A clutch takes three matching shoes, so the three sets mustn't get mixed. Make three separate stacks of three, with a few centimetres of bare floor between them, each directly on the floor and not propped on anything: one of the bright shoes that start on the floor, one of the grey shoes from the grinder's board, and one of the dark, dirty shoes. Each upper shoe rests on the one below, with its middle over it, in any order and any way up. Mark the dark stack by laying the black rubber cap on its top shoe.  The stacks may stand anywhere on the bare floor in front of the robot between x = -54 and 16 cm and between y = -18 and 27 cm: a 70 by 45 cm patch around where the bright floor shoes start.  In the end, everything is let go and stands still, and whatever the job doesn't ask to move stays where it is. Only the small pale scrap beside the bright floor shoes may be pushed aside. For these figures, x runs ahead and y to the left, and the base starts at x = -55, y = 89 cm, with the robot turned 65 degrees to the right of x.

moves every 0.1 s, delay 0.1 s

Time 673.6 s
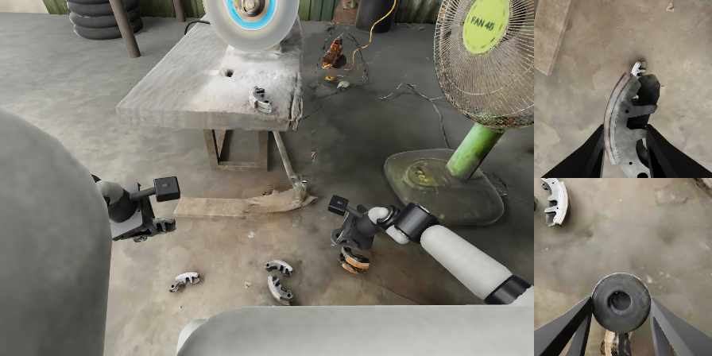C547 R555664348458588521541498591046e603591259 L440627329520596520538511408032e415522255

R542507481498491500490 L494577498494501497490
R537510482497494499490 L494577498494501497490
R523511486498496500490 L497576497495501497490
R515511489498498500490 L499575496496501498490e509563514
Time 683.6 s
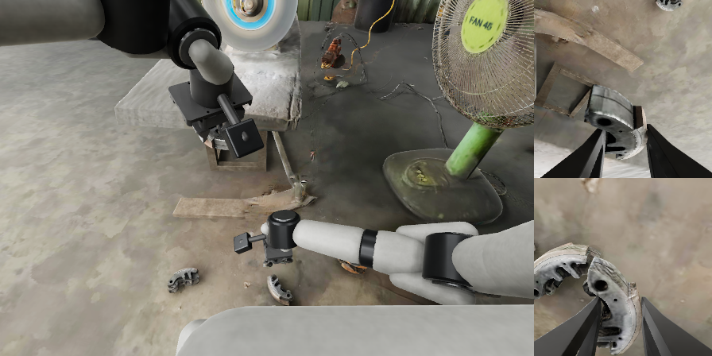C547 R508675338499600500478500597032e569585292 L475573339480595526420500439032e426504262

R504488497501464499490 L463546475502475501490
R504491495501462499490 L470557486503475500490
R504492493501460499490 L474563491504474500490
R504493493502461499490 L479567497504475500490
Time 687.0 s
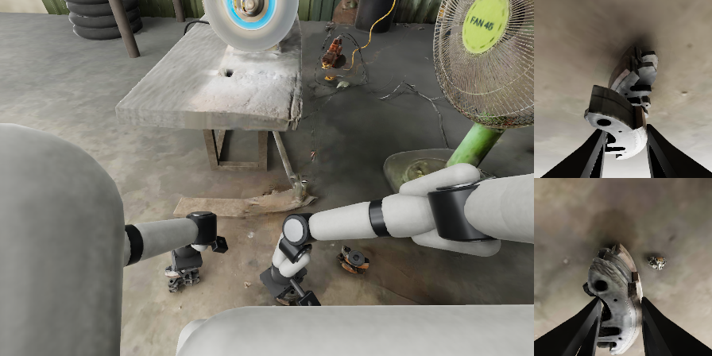C547 R512681319501600502421502439032e567569301 L442680331468594486538499407032e436573284

R493504499499500502518 L499505500500500500518
R496502499499501502518 L500503500500500500518
R497501498499501501517 L499503497499500500517
R497501498 L500503497
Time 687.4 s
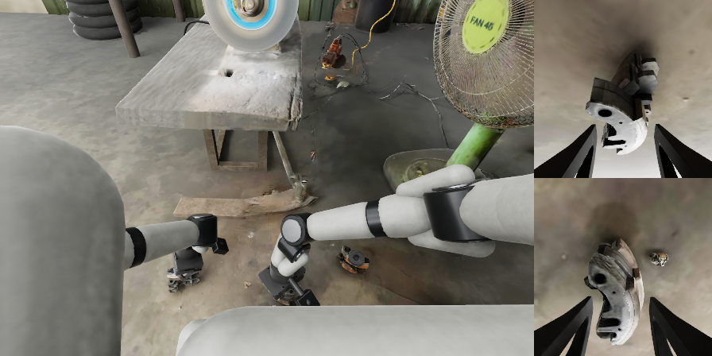C547 R511682320501600502421502439046e566569301 L442682331468594486538499408047e437574284

R498502498 L499503497
R498502498 L500503497
R498501498 L500502497
R500487499 L500489498
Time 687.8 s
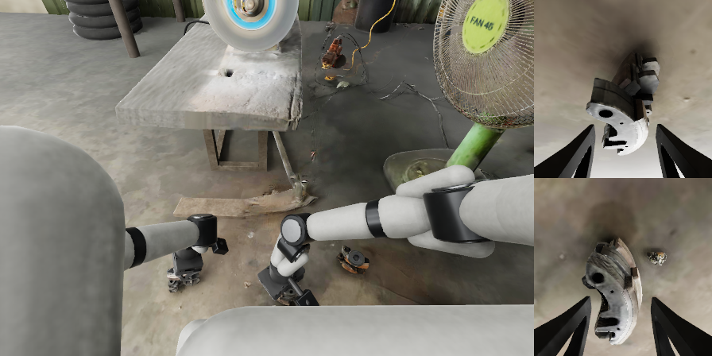C547 R510682320500600502421501439048e566569301 L442682331468594486538500407048e437574284

R500472501 L499476498
R512454517 L486456497
R529446536 L472444495
R532457540 L467454494500498503500
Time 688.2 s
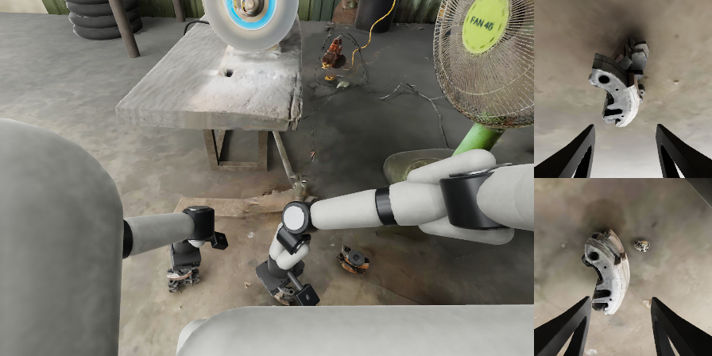C547 R510670321498600500421498439048e570563303 L441671331470594487536499407048e432567283

R523471530 L472469494
R510488509 L488487494
R502497499 L498498491
R499500497 L499502495
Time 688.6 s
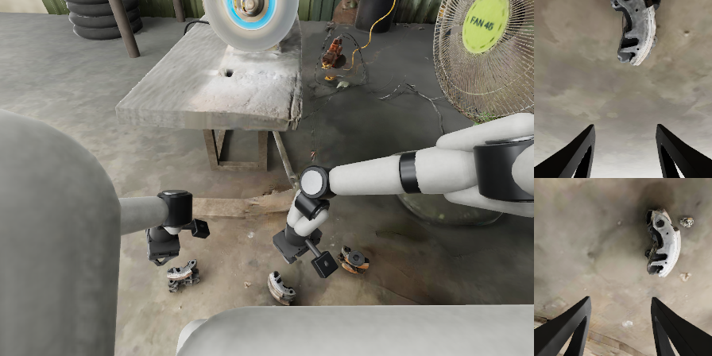C547 R519659332500600503420502440048e575553304 L432659331467594488538501407048e425556280

R499500498 L501502495
R500500498 L501502495
L500502495
L501501496
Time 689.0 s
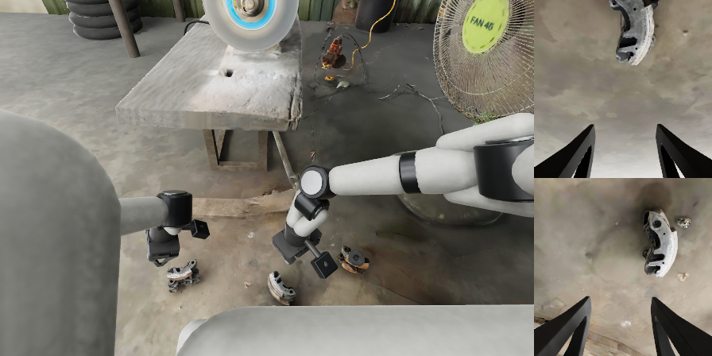C547 R519659332500600502420501440048e575553304 L432659330467594487538501407048e425556280

L501501498
hold
hold
hold
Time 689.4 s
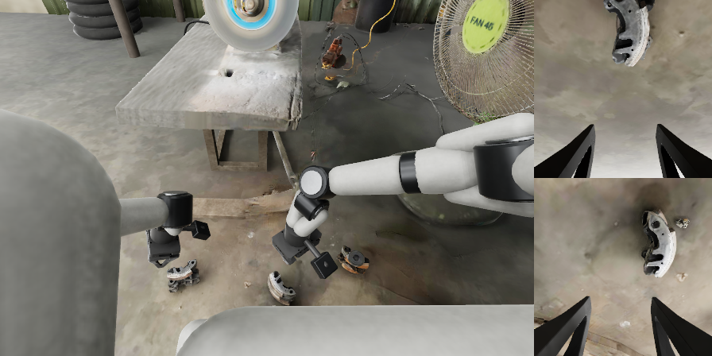C547 R518659331500600502420501440048e575553304 L433660330467594487538500407048e425556280

hold
hold
hold
hold
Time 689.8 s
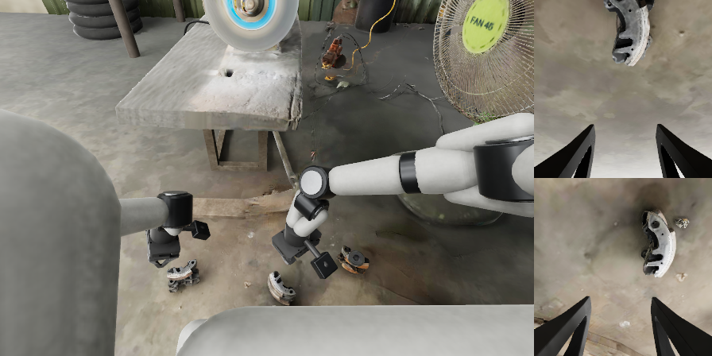C547 R518659331500600502420501440048e575553304 L433660330467594487538500407048e425556280

hold
hold
hold
hold
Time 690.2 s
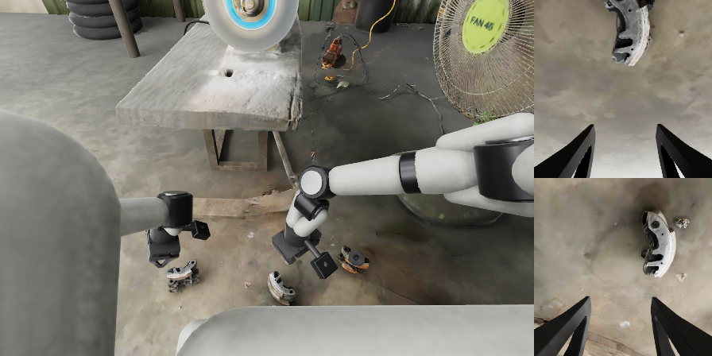C547 R518659331500600502420501440048e575553304 L433660330467594487538500407048e425556280

hold
hold
hold
hold
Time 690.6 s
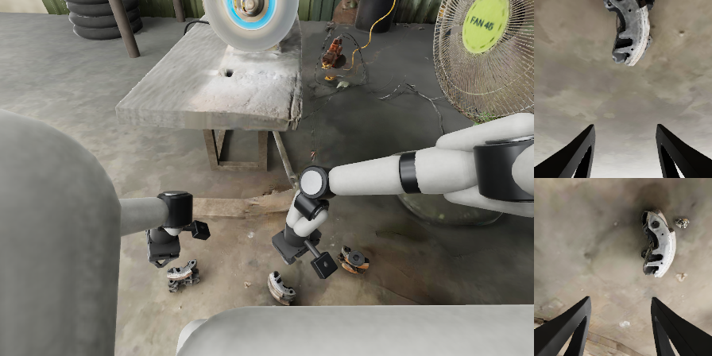C547 R518659331500600502420501440048e575553304 L433660330467594487538500407048e425556280

done
